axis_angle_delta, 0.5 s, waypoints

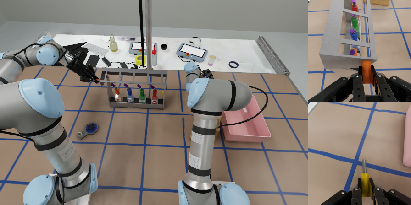R 756 -437 46, 16 -55 -82, -96 -28 0, 18. L 593 297 268, -1 -64 -77, -100 2 -1, 19. Camera -110 -63 949, 63 1 -78, 4 -100 1

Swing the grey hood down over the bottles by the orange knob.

right gripper: 0.0
left position: -1.0 0.0 -3.7; rotation: -0.01 0.99 -0.16 0.6; gripper: 0.0
